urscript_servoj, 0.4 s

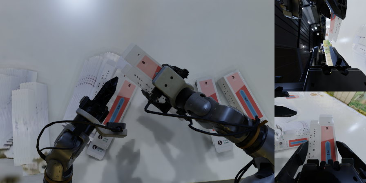R joints -59 -57 33 -24 81 56 -11, 331 -37 135, 59 55 -59, 75 -65 14, 74. L joints -16 23 3 -38 56 -19 -47, 313 60 182, 82 -58 -3, 7 15 -99, 28. Camera 102 13 916, 25 -1 -97, -3 -100 0
servoj([-1.0280, -0.9986, 0.5793, -0.4209, 1.4149, 0.9834, -0.1849]) # right
rq_move(25) # right
servoj([-0.2849, 0.4081, 0.0527, -0.6698, 0.9721, -0.3255, -0.8226]) # left
rq_move(168) # left

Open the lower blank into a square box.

servoj([-1.0676, -1.0722, 0.5644, -0.4273, 1.3384, 0.9741, -0.0429]) # right
rq_move(46) # right
servoj([-0.3410, 0.3641, -0.0122, -0.6481, 1.0443, -0.2944, -0.8391]) # left
rq_move(170) # left
